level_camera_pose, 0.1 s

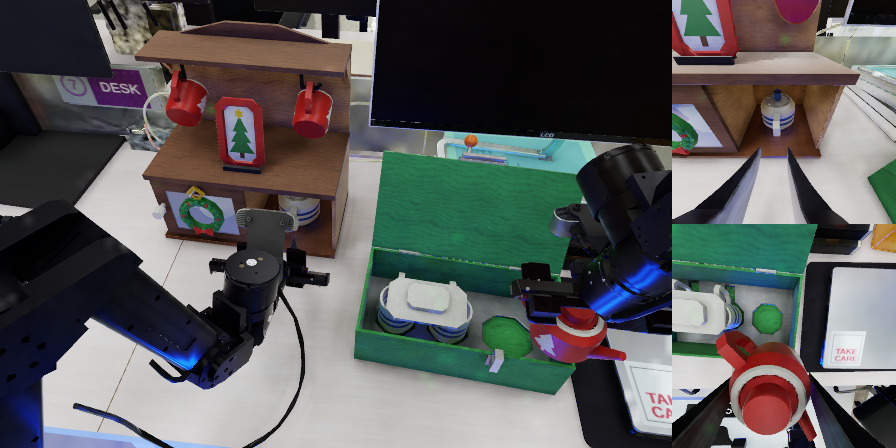R 263 446 279, 4 96 26, 99 -1 -11, 72. L -83 538 472, 16 24 96, 99 0 -17, 31. Camera 607, 0 72 69, 100 0 0
R566612320504596526599499489072 L479635368516524596599500483031

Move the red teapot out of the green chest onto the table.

R566610316497596527600500510061 L479635368516524596599500484032
